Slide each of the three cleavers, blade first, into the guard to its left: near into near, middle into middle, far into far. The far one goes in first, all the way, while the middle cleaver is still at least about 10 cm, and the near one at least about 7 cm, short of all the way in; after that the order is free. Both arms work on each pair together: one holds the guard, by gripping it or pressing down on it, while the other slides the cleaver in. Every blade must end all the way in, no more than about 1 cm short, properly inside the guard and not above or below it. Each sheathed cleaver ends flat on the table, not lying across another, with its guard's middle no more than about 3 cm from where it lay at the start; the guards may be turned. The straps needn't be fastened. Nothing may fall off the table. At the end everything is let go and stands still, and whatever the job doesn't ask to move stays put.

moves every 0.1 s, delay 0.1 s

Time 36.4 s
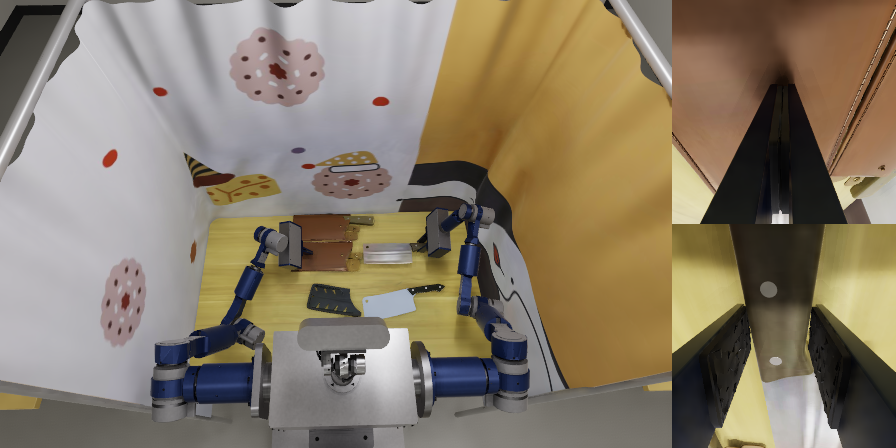C562 R578839406477597508495507400030e599790333 L473843400542589521496479598000e424797318

hold
hold
R493502499e497502498
R481507497e492505496
R479507496e491505495
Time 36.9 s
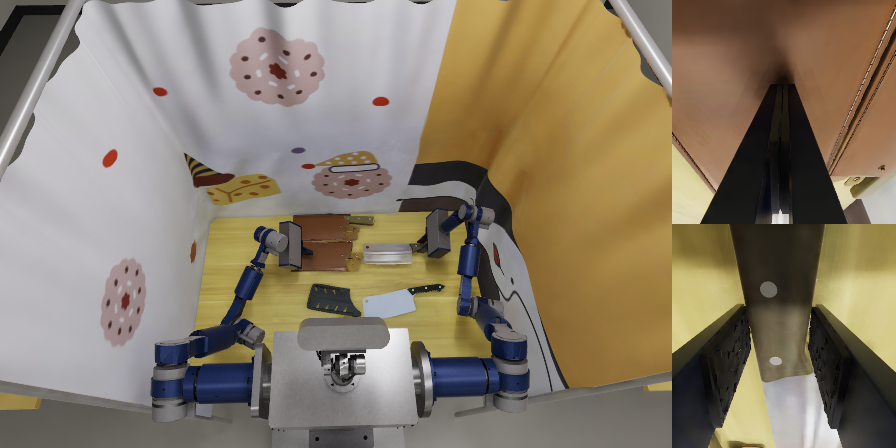C562 R577840405477597508494507400030e598790333 L473843400542589521496479598000e424797318

R488503497e495503497
R497501500
hold
hold
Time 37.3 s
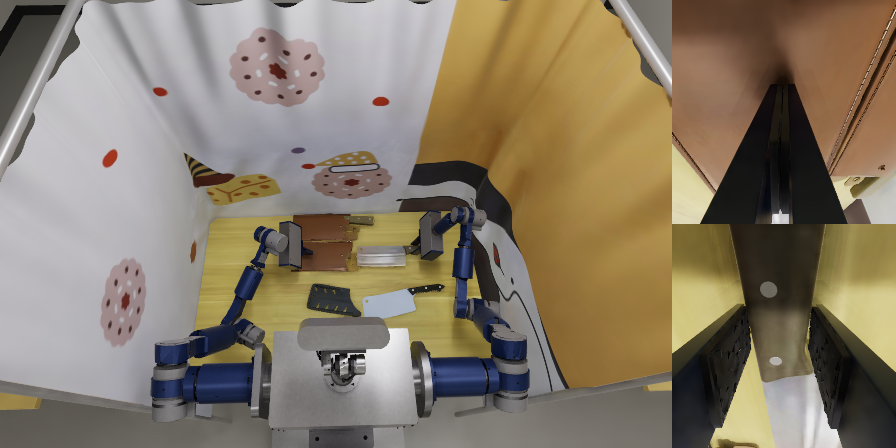C562 R572841404477597508495507400030e596792332 L473843400542588521496479598000e424797318

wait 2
R494501500
R489502501500501501490
R487502501
R487501501
R486500501
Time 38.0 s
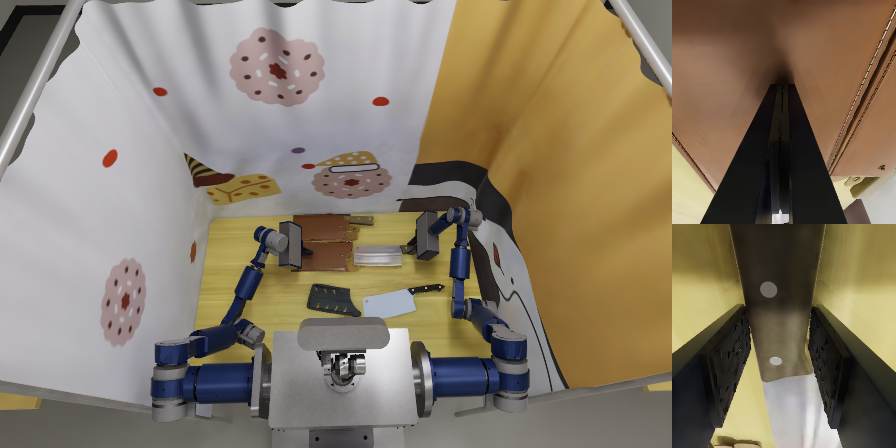C562 R568842404476597508494507400030e594792332 L473843400542588521496479598000e424797318

R486500501
R486501500
R485500500
R485500501
